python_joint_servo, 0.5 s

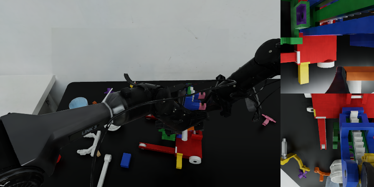R joints 6 100 -74 31 62 94, 353 -160 205, 10 48 -87, -98 20 0, 11. L joints -47 111 -83 -23 36 -28, 292 -104 188, 17 -55 -82, -17 -83 52, 58. Camera 20 25 635, 68 3 -73, -1 -100 -4
right.servo_j([0.106, 1.748, -1.294, 0.537, 1.079, 1.633])
right.gripper.move(0.011)
left.servo_j([-0.820, 1.932, -1.445, -0.397, 0.632, -0.482])
left.gripper.move(0.058)

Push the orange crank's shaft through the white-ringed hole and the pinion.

right.servo_j([0.105, 1.747, -1.296, 0.537, 1.076, 1.634])
right.gripper.move(0.026)
left.servo_j([-0.820, 1.932, -1.440, -0.405, 0.625, -0.478])
left.gripper.move(0.076)
